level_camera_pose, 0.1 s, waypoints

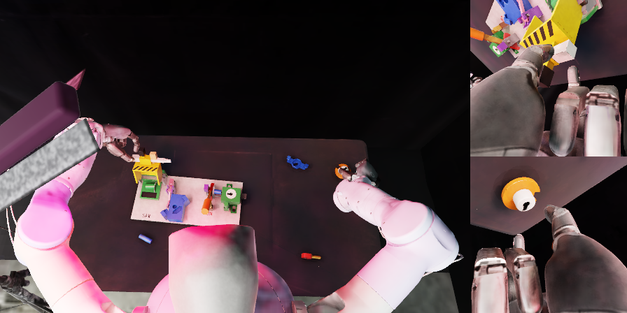R 414 1122 445, -11 91 41, -97 -1 -25, 49, tips -56 -60 201, -53 -120 202, -28 -74 101, -8 -76 93, 11 -84 84. L -357 1038 470, 26 91 -32, 3 32 95, 31, tips -49 75 195, -47 115 195, -28 79 96, -7 80 91, 12 87 82. Camera 1201, 0 91 41, 100 0 0
R604780361489591541403499475049t500500500i500500500m500500500r500500500l500500500 L411760368526591468503532595031t500500500i500500500m500500500r500500500l500500500

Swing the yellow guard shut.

R604780361488591541403499475049 L411762367526591469503532595033t500501500
